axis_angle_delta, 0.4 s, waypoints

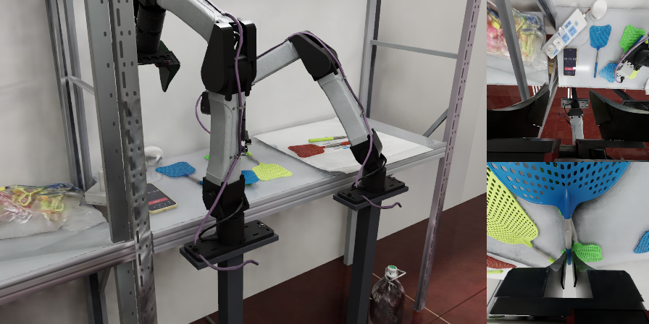R 377 -39 22, 5 -3 -100, 52 85 0, 11. L 279 281 303, 47 2 -88, 1 -100 -2, 87. Camera -787 749 580, 76 -53 -38, -57 -82 0

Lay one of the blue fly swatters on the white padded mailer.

right position: 0.3 -0.6 5.5; rotation: 0.12 -0.21 -0.97 1.1; gripper: 0.0
left position: 0.0 0.0 0.0
